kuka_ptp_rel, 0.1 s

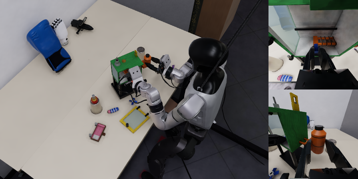R joints -37 -45 69 -29 36 -8 -77, 314 -84 153, 100 1 7, 1 -100 -1, 38. L joints -34 10 -6 -34 -19 78 -4, 354 44 139, 80 -45 -39, -49 -87 -1, 10. Camera -96 729 1237, 29 -48 -83, -85 -52 0

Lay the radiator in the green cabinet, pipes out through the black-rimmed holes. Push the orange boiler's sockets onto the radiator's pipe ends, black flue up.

R: PTP_REL {A1 -0.19, A2 0.38, A3 -0.11, A4 0.11, A5 0.13, A6 0.28, A7 -0.03}
R: GRIP(0.0)
L: PTP_REL {A1 0.00, A2 -0.02, A3 -0.05, A4 -0.03, A5 0.01, A6 0.02, A7 0.10}
L: GRIP(0.0)
